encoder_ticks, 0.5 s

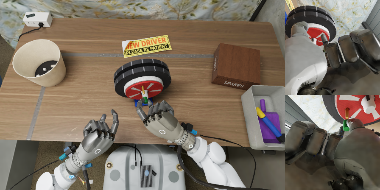R joints -78 -40 -24 -117 -121 -17 -42, 413 -5 216, 94 29 -16, 6 -64 -77, 13, tips -32 -161 231, -31 -183 231, -9 -152 134, 12 -153 130, 32 -156 123. L joints 81 67 42 -117 124 54 25, 374 136 184, 99 3 -12, 11 -70 71, 38, tips -56 145 228, -56 195 230, -23 155 128, -2 156 126, 18 165 120. Camera 163 4 823, 41 0 -91, 0 -100 0
1161,1596,1776,714,668,1855,1575,13,-32,-161,231,-31,-183,231,-9,-152,134,12,-153,130,32,-156,123,2965,2812,2522,722,3458,2667,2333,38,-56,145,228,-56,195,230,-23,155,128,-2,156,126,18,165,120

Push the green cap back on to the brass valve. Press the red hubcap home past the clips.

1180,1613,1767,732,657,1853,1579,0,-32,-161,231,-31,-183,231,-9,-152,134,12,-153,130,32,-156,123,2965,2812,2522,722,3458,2667,2333,41,-55,145,228,-56,195,230,-23,155,128,-2,156,126,18,165,120
